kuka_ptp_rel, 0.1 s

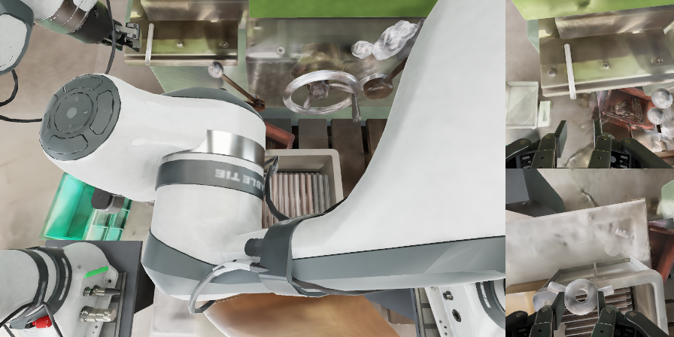R joints 43 23 34 -115 -19 133 6, 159 150 202, 2 0 -100, 99 -15 2, 41. L joints -27 -14 13 -157 23 165 -28, 468 302 261, 39 -4 -92, -12 -99 0, 34. Camera 62 23 723, 29 2 -96, 1 -100 -2

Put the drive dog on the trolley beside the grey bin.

R: PTP_REL {A1 1.34, A2 2.20, A3 -0.59, A4 1.71, A5 -1.10, A6 0.25, A7 0.23}
R: GRIP(0.4)
L: GRIP(34.2)
